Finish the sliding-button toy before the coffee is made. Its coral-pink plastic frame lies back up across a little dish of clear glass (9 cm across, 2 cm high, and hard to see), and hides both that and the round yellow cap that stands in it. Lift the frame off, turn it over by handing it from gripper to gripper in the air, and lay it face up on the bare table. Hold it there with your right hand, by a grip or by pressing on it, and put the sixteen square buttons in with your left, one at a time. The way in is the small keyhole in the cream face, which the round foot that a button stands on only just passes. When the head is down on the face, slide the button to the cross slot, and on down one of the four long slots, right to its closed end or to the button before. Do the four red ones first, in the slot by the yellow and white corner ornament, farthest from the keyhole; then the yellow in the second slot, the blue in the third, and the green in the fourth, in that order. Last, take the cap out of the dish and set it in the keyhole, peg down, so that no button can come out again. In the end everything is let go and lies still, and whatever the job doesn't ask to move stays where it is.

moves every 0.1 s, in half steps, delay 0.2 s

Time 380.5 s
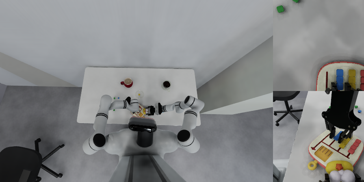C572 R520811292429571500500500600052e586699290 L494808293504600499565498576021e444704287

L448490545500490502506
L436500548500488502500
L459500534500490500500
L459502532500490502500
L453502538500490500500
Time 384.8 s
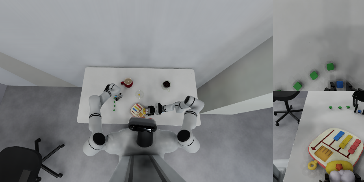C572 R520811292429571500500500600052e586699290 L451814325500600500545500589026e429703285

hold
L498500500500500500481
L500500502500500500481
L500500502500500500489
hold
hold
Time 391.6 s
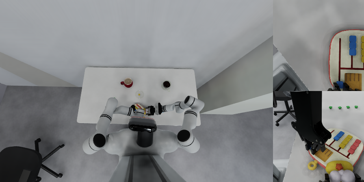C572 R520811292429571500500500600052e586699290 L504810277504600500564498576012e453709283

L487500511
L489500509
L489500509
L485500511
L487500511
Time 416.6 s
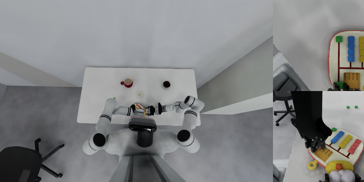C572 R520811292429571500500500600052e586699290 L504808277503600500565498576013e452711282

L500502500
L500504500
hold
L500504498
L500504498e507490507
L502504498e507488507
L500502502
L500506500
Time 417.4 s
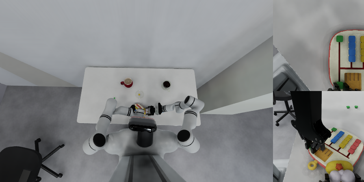C572 R520811292429571500500500600052e586699290 L504809277503600500566498576013e453710282

L500508500
L500506500
hold
hold
hold
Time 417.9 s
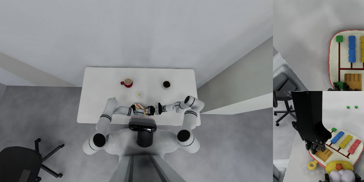C572 R520811292429571500500500600052e586699290 L504810277503600500565498576012e453710282

L494500505
L489498509
L479498518
L472498525
L468500527
L468500527
L468500527
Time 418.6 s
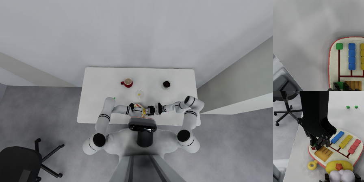C572 R520811292429571500500500600052e586699290 L499810281503600500566498575012e449709283

L470500525
L468500527
L470500525
L470500525
L470500525
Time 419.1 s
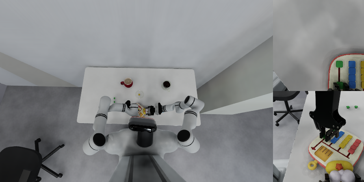C572 R520811293429571500500500600052e586699290 L492810287503600500566498575012e442707285

L475500518
L483500514
L492500505e491508493
L496500502e493510493
L496500500500498500514
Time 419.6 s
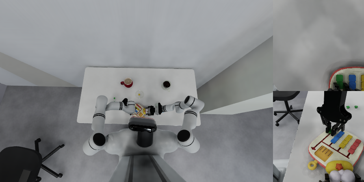C572 R520811293429571500500500600052e586699290 L488810290504600500565498576012e438706285

L496500502500498502509
L498498502500500502506
hold
L496476500
L488454503500504500500
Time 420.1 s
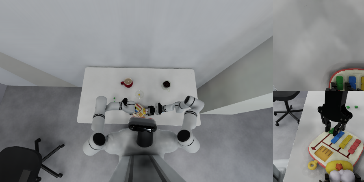C572 R520811293429571500500500600052e586699290 L487810291503600500565498576021e436706285

L460466520502516502506
L434490530502526502506
L434500528500520502500
L436500528500518502500
L434500528500524502500
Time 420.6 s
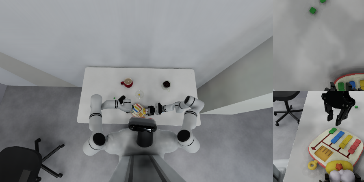C572 R520811293429571500500500600052e586699290 L478804294503600500576498565026e429701285

L436500526502520502500
L438502525502518502500e454490484
L432502526500524502500e454492482
L438502524500518502500
L436502526500518502500
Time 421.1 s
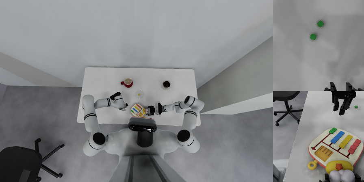C572 R520811293429571500500500600052e586699290 L463805300502600500590499544026e418697283

L440502525500522502500
L440502525502516502500
L463500515500510500500
L467500511500506502500
L471500511500508502500e485504487
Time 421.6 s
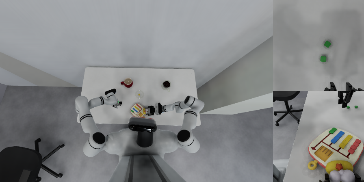C572 R520811293429571500500500600052e586699290 L450805305501600500596499528026e411694280

L471502511500508502500e487506487
L475502508500506502500
L481500508
L483500508500504500500
L483500508
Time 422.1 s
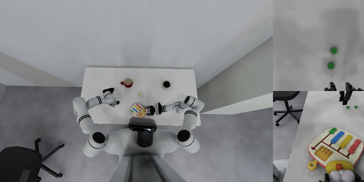C572 R520811293429571500500500600052e586699290 L445806307500600500598500522026e408694278

L483500508500504500500
L485500507
L490498505
L496498504
hold
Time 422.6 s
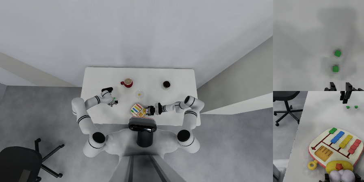C572 R520811293429571500500500600052e586699290 L442806308500600499598500518026e408694278

hold
L497508514
L494518527502502500500
L502514518
L505514510
L503516512
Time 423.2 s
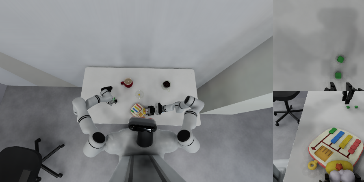C572 R520811293429571500500500600052e586699290 L440808311500600500599500517026e409695278

L501516512
L505514510
L503512508
L505514506
L504514502
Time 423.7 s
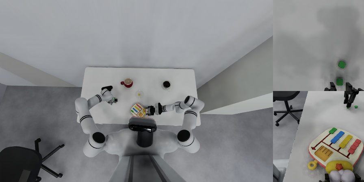C572 R520811293429571500500500600052e586699290 L440812314500600500599500517026e411698279

L506514499
L502510498
L500506498
hold
hold
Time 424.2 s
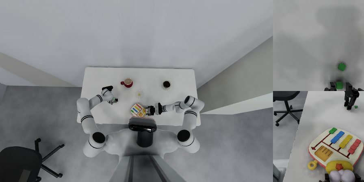C572 R520811293429571500500500600052e586699290 L440814314500600500598500517026e412699279

hold
hold
L502500498498500500481
L500500500498500500481
L502500500500500500489
hold
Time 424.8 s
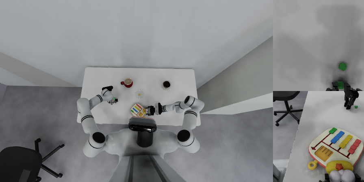C572 R520811293429571500500500600052e586699290 L440814314500600500599500517012e413700279

hold
hold
L500474500
L500448500
L523452492502492500490
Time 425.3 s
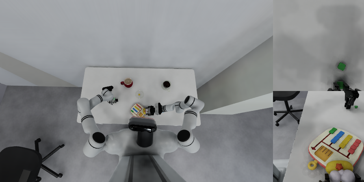C572 R520811293429571500500500600052e586699290 L441813313500600499599500517012e413699279

L544470476500482500490
L555482467500486500490
L557490467500486500490
L563498462500486500490
L567500460500486500490
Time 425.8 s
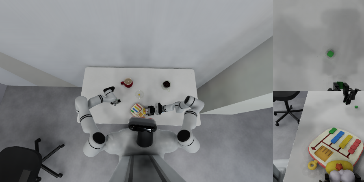C572 R520811293429571500500500600052e586699290 L451805308501600500595499532012e413695281

L542500476
L542500476500494498490
L552500469500484500490
L571502458498484498490
L544500474500494498490
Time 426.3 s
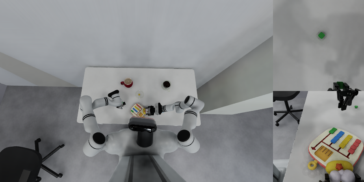C572 R520811293429571500500500600052e586699290 L464805300501600500590499545012e418698283

L544500476500494498490
L554500471500484500490
L573500460500484498490
L546498472500492498490
L544498472500492498490
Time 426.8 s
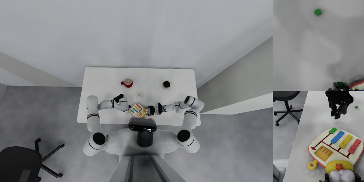C572 R520811293429571500500500600052e586699290 L477805293501600500582499557012e427703284

L552500471500484500490
L573500460500486498490
L544500474500492498490
L542498474500492498490
L546498476500486500490
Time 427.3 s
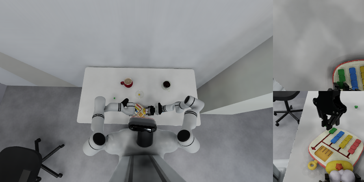C572 R520811293429571500500500600052e586699290 L489805285502600500576498565013e438708283

L554500469498490498490
L540500476500492498490
L529500483500492500490e528494504
L523504486e527490506
L519508490500496500490
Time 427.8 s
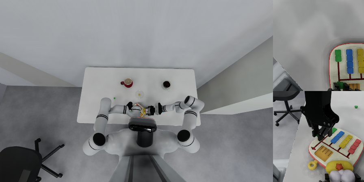C572 R520811293429571500500500600052e586699290 L498805280503600500568498573013e446710282

L517508490
L513508491500498498490
L513508493502496498490
L511508493e516492503
L513506491500498500490e518490504
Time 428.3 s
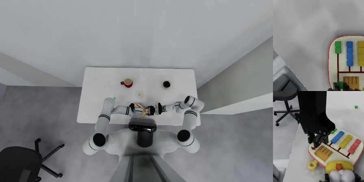C572 R520811293429571500500500600052e586699290 L502807278503600500566498575013e450710282

L512504495
L506502495
hold
hold
hold
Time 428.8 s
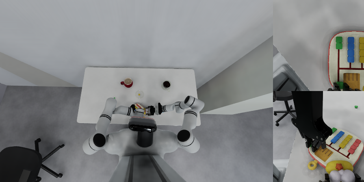C572 R520811293429571500500500600052e586699290 L503808277503600500565498576013e453710282

L502502498
L502504498
L502506498
L500506500
L500504500
L500504500
L500506500
L500506500e502492504
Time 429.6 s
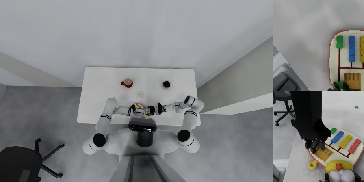C572 R520811293429571500500500600052e586699290 L504809277503600500565498576013e453710282

L502506500e504492504
L500506504
L498506504
L498504504
L498504504
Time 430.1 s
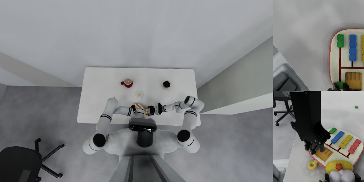C572 R520811293429571500500500600052e586699290 L504810276503600500565498576013e453709283

L498504502
L498504504
L498504504
L498504504
L498504504
L498504504
L498504502
L498504502
L498504504
L498504504
L493500509
L487498513
L476498522
L470500525
L468502527
L468500527
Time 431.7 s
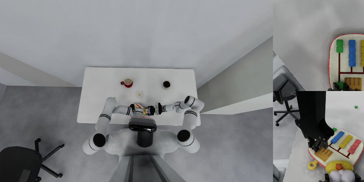C572 R520811293429571500500500600052e586699290 L501810279503600500565498576012e450708284

L468500527
L468500527
L470502525
L470502525
L478500520
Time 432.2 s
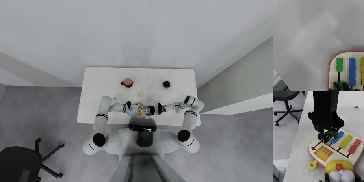C572 R520811293429571500500500600052e586699290 L493810286503600500566498576012e444707285

L483500514e481508494
L493500507e487510493
L494502503
L496500502500500500514
L496500502500500500509
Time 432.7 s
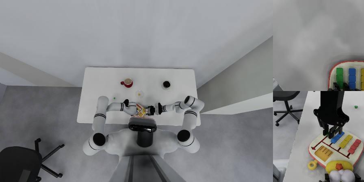C572 R520811293429571500500500600052e586699290 L491810288504600500565498576012e440707284

L496498502500500500506
L498498502
L495476506500498500500
L489454509
L466466529500490502507
